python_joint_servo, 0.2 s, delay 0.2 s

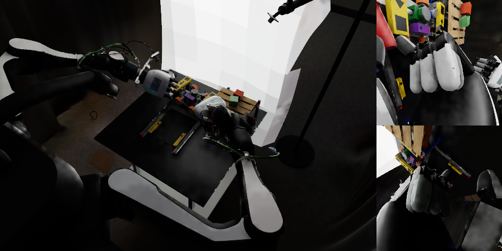R joints -9 -38 48 46 -24 -129, 386 -170 133, -25 23 -94, -67 -74 0, 51, tips 35 108 72, 37 34 78, 23 74 6, 39 72 -7, 54 70 -19. L joints 23 -65 78 91 -40 44, 531 101 95, 30 1 -95, -2 -100 -2, 15, tips 36 -94 72, 35 -52 75, 19 -74 13, 34 -73 -1, 49 -73 -14. Camera -164 -429 899, 55 34 -77, 53 -85 0
right.servo_j([-0.152, -0.658, 0.831, 0.803, -0.418, -2.254])
right.gripper.move(0.051)
right.move_thumb(0.035, 0.108, 0.072)
right.move_index(0.037, 0.034, 0.078)
right.move_middle(0.023, 0.074, 0.006)
right.move_ring(0.039, 0.072, -0.007)
right.move_little(0.054, 0.070, -0.019)
left.servo_j([0.406, -1.140, 1.369, 1.587, -0.702, 0.765])
left.gripper.move(0.015)
left.move_thumb(0.036, -0.094, 0.072)
left.move_index(0.035, -0.052, 0.075)
left.move_middle(0.019, -0.074, 0.013)
left.move_ring(0.034, -0.073, -0.001)
left.move_little(0.049, -0.073, -0.014)

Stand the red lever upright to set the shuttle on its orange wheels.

right.gripper.move(0.056)
left.servo_j([0.412, -1.111, 1.318, 1.578, -0.682, 0.777])
left.gripper.move(0.009)
left.move_thumb(0.036, -0.095, 0.072)
left.move_index(0.036, -0.051, 0.075)
left.move_little(0.048, -0.073, -0.014)
